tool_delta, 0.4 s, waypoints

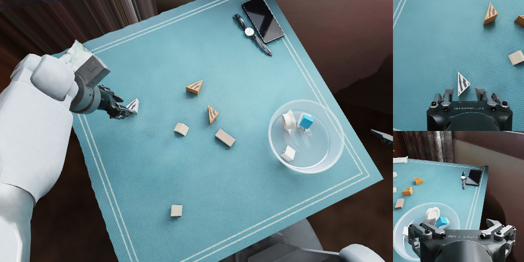R 456 580 173, -54 58 61, 77 4 64, 102. L -203 705 240, 22 96 19, 66 0 -75, 47. Camera 764, 0 97 23, 100 -1 0

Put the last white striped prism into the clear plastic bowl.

L502501543500500501501
